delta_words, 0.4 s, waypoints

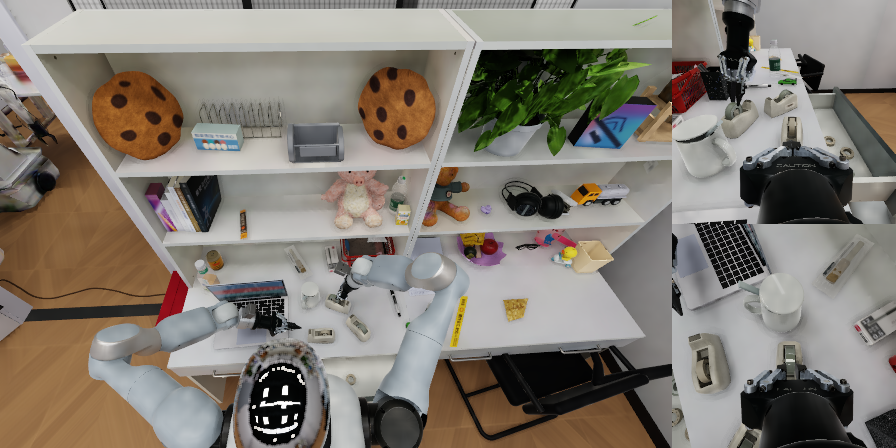R 24 1211 636, -32 94 12, 35 0 94, 15. L -126 1201 495, 88 47 4, 5 0 -100, 0. Camera 1288, 1 75 66, 100 -2 0

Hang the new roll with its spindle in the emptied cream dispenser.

R right 1 down 13 cw 1 close 15 L right 0 tipaway 0
